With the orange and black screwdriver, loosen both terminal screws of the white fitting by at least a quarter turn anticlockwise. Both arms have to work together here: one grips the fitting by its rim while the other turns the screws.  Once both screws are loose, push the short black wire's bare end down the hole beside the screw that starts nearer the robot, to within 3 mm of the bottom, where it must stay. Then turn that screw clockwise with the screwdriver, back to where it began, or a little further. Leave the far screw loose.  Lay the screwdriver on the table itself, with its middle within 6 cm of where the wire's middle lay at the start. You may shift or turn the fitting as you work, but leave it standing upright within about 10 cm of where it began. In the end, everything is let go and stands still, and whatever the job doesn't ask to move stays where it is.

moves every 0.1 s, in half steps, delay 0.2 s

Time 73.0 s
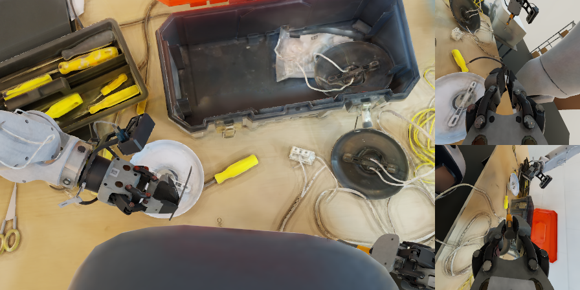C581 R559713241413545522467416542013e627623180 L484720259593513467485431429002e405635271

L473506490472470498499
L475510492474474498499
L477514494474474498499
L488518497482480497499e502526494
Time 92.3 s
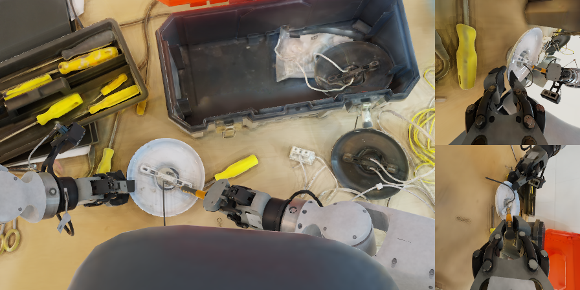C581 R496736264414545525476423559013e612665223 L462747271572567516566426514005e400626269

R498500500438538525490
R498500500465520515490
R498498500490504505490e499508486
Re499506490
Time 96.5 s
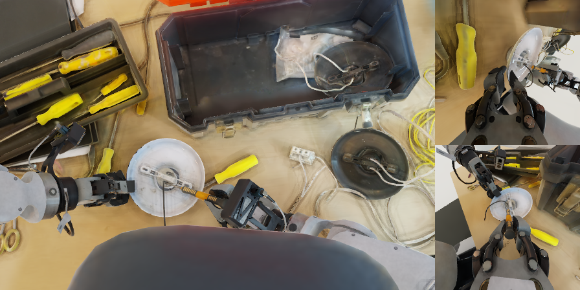C581 R495735263414534538546521586013e612674210 L462747271572567516566426514005e400626269

R500500500486508505490
hold
hold
hold
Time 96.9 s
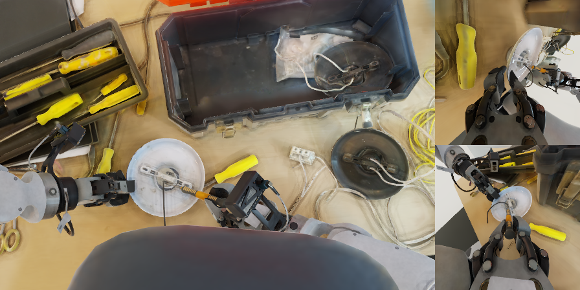C581 R495735264415535540551533580013e612674208 L462747271572567516566426514005e400626269

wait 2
R504498500
R506496498
R527484490504508498490 L500500500500500500506
R547476485506514498490
R560472476508520495490 L500500500500500500514
R564470475510524495490
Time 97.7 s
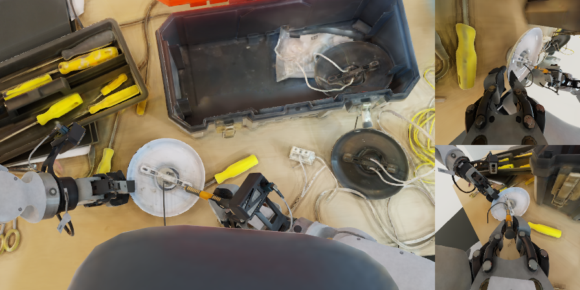C581 R498732263417535544554531578013e614672206 L462747271572567516566426514005e400626269

R554474472508520495490
R551490480510524495490
R549498488512530495490 L498500500
R540516493512532493490 L488490497500500500507
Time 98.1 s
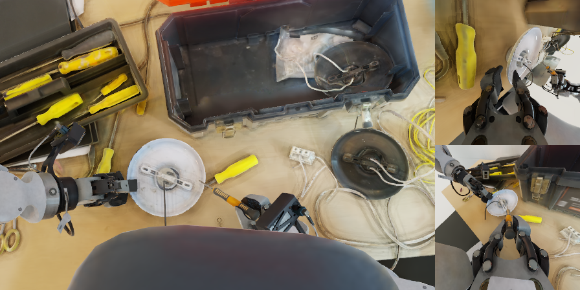C581 R511726260429532562570522568013e619666198 L462747271572567516566426514018e399626268

R528526502512534493490 L478480496500500500507
R520532505514534495490 L464464495500500500505
R518532505514532497490 L455454493e455450465
R521534507514532495490 L456444495e451442457
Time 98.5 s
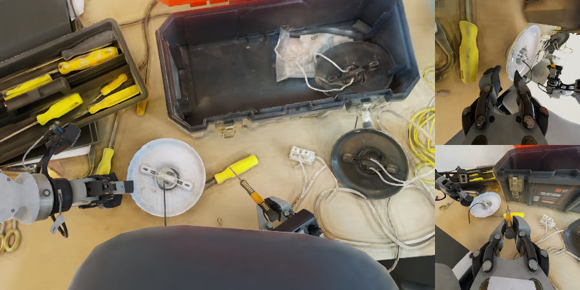C581 R519730262449528581586512550013e616670194 L458743269573567515566426513025e397622266

R521534511514534495490e449556458 L460438499
R517536511512532495490e440558452 L464436499
R517538509510532497490 L466442498
R508524505508520497490 L478464500
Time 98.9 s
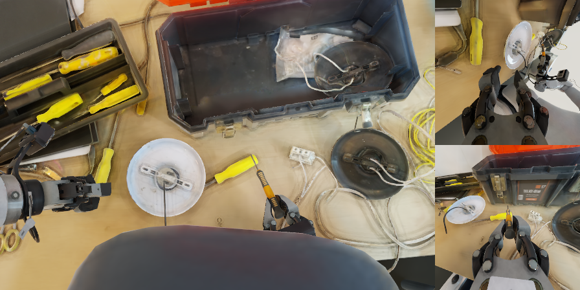C581 R524736265470521593595504529013e608680189 L450732268573567515566426513025e390612260

R501528508504512498490 L486480501e484480477
R501530512506510498490 L492486499e484486479
R499532512506512500490e454528473 L492486501
R497524508504508500490e460522471 L494490500
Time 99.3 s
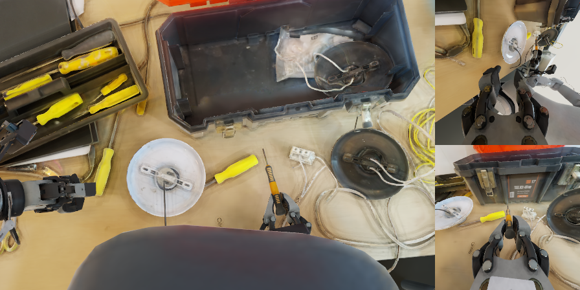C581 R526742267482516597598500518013e599687184 L447726267573567515566426513025e388605256

R498522502500506500490 L496494500
R500520502
R498516502500502500490
R498512502e479508485
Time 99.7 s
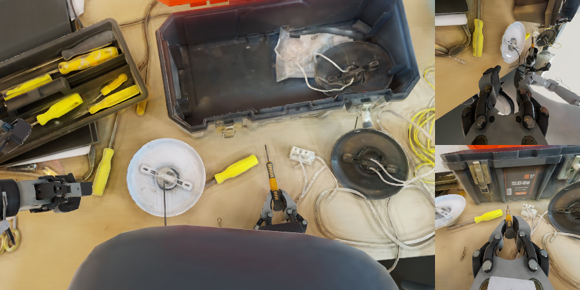C581 R525746268486515598599500514013e593691181 L446725267572567515566426513025e387603254

R498510502502502500490e477508482 Le489502489
R500512500 Le489502489
R498510500
R498508500
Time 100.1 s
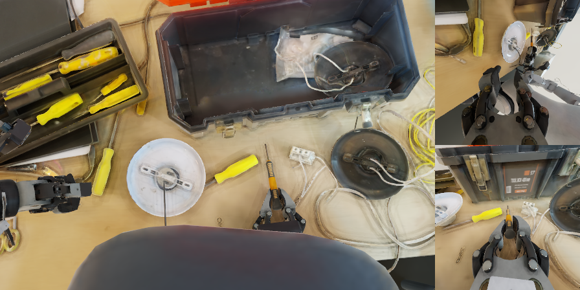C581 R526748269488515598599500512013e590692179 L446725267572567515566426514025e387603254

R500506500
Re491502491
Re493502490
hold
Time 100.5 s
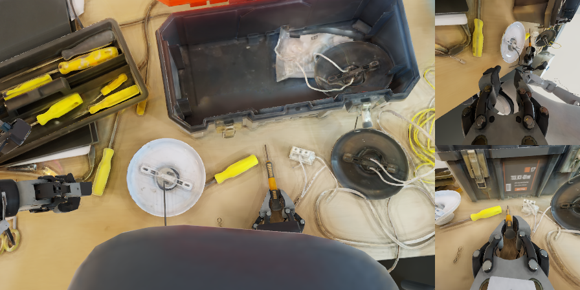C581 R525749269488514598599499512013e589692178 L446725267573567515566426514025e386603253

hold
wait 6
R498500500500502500514
hold
hold
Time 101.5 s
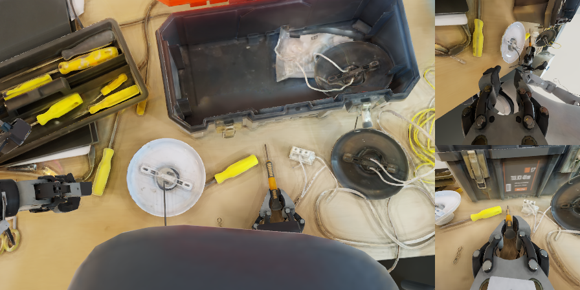C581 R525749269488514598599500512013e588693177 L446725267572567515566426514025e386604253

R502500500500500500491
R502500500500500500489
R502500500500500500493
hold
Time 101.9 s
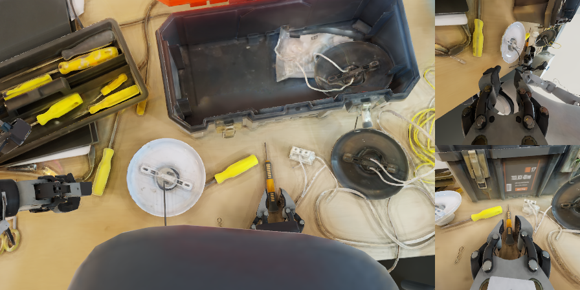C581 R525749269488514598599500512016e588693177 L446725267572567515566426514025e386604253

hold
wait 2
R500500500500500500511
R500500500500500500511
R500500500500500500507
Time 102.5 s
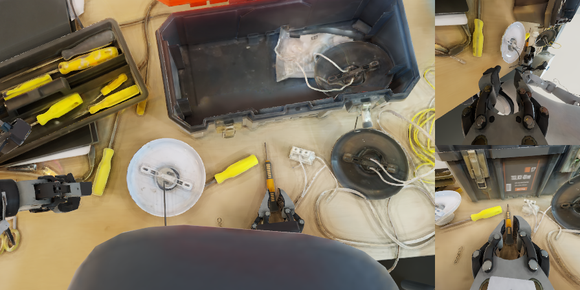C581 R525749269488514598599500512018e588693177 L446725267572567515566426514025e386604253

hold
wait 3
R500498500500500500508
R500496500500500500508
R500482500502500500506
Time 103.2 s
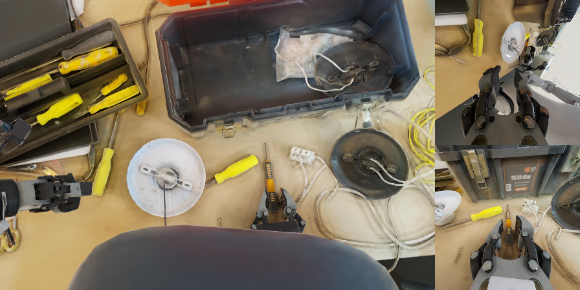C581 R525749269488514598599500512028e588692177 L446725267572567515566426514025e386604253

R500468498
R500444494504500500500e516484475
R499428488e520478467
R503440488502500502500
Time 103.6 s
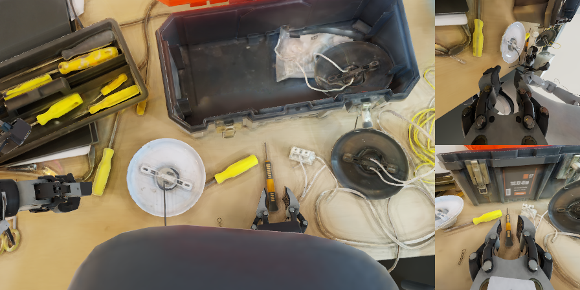C581 R525743269488512599599499512033e590691176 L446725267572567515566426514025e386604253

R503454490504500502500
R504478494
R500494498e497496486
Re495498488
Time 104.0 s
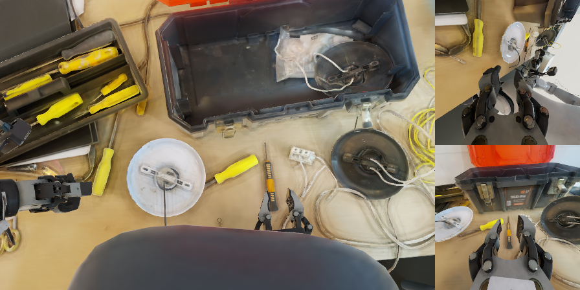C581 R525733267489510599599500511033e593688172 L446725267572567515566426514025e386604253

hold
hold
hold
hold
